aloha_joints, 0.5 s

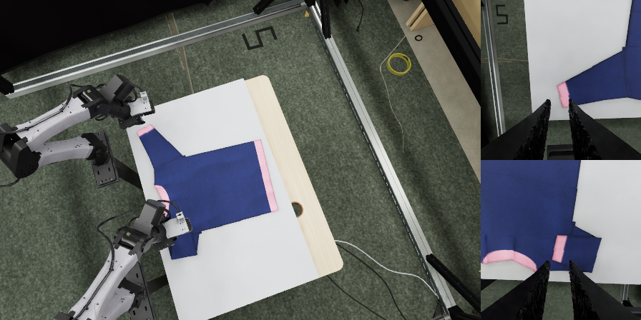R joints 49 72 46 -50 14 44, 191 -98 86, 33 0 -94, 3 -100 1, 30. L joints 27 58 38 -53 10 27, 191 317 87, 33 -2 -94, -4 -100 1, 29. Camera 383 -209 1218, 8 23 -97, 94 -33 0
[0.479, 1.006, 0.656, -0.919, 0.168, 0.475, 0.30, 0.849, 1.262, 0.797, -0.868, 0.251, 0.777, 0.32]

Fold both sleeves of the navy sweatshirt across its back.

[0.444, 1.010, 0.565, -0.806, 0.118, 0.329, 0.32, 0.865, 1.356, 0.797, -0.813, 0.278, 0.927, 0.32]
